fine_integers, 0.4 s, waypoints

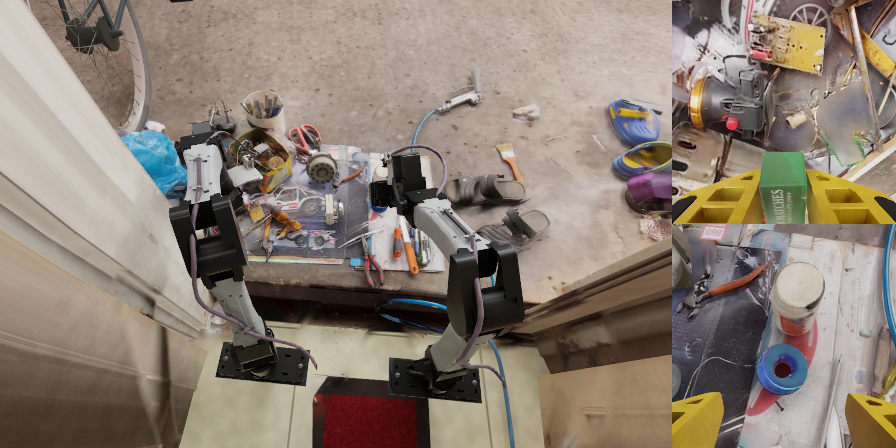R 439 -70 132, 66 17 -74, 24 -97 -1, 61. L 368 341 113, 10 1 -100, -72 -69 -8, 18. Camera -132 33 924, 50 3 -87, 9 -100 2
43900,-7032,13207,-28221,-3376,-10992,6079,36802,34096,11339,-28444,12146,-1358,1837

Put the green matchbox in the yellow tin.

46815,-5931,10225,-28589,-1741,-11445,6146,45400,30962,14018,-29277,11778,-5301,0
